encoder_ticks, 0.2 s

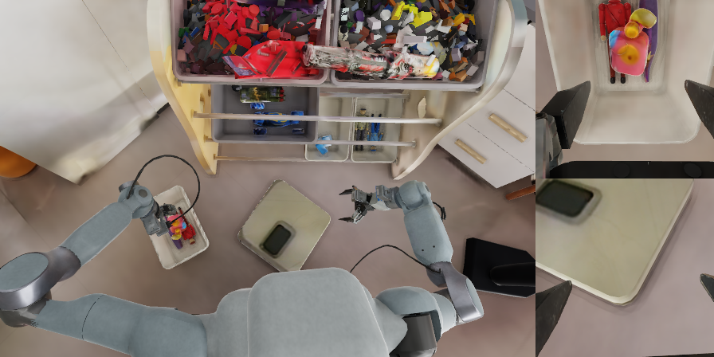R joints -63 48 20 75 0 4 -74, 355 -255 158, 8 69 -72, 98 -20 -9, 101. L joints -27 -19 101 -96 34 -27 42, 355 411 206, 0 0 -100, -40 92 0, 76. Camera 102 48 1452, 29 -3 -96, -9 -100 0
1330,2599,2271,2906,2043,2089,1201,101,1739,1830,3192,950,2438,1738,2527,76

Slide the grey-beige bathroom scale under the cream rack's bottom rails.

1437,2624,2137,2887,1971,2127,1197,101,1739,1830,3192,950,2438,1738,2527,77
